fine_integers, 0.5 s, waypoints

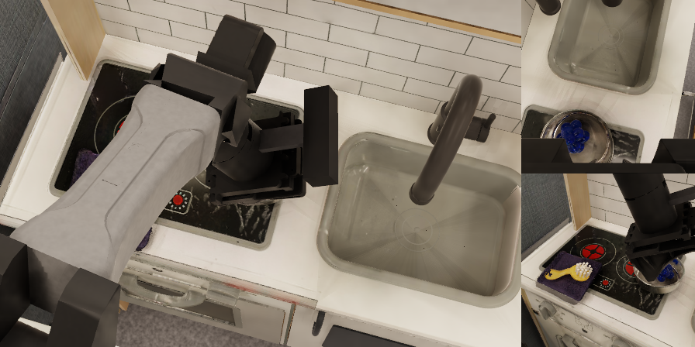R 350 -76 134, 11 -41 -90, -97 -23 -1, 28. Camera 84 -164 916, 34 10 -93, 27 -96 0
35049,-7575,13368,22236,-17540,5047,2768

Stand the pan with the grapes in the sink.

35232,-8172,11701,22244,-17556,5096,2806
